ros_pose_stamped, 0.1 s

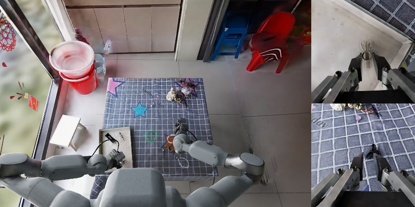R 552 -249 63, 69 -14 -71, -21 -98 0, 21. L 290 142 26, 23 -26 -94, -74 -67 1, 19. Camera 4 -39 1291, 50 -3 -87, -1 -100 2
right_pose: {position: {x: 0.5523, y: -0.2494, z: 0.0629}, orientation: {x: 0.919, y: -0.097, z: 0.379, w: 0.038}}
right_gripper: {position: 0.0211}
left_pose: {position: {x: 0.2899, y: 0.1424, z: 0.0260}, orientation: {x: 0.901, y: -0.397, z: 0.159, w: 0.074}}
left_gripper: {position: 0.0185}

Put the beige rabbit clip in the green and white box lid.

right_pose: {position: {x: 0.5525, y: -0.2494, z: 0.0629}, orientation: {x: 0.919, y: -0.097, z: 0.379, w: 0.038}}
right_gripper: {position: 0.0199}
left_pose: {position: {x: 0.2899, y: 0.1439, z: 0.0208}, orientation: {x: 0.900, y: -0.399, z: 0.158, w: 0.072}}
left_gripper: {position: 0.0000}
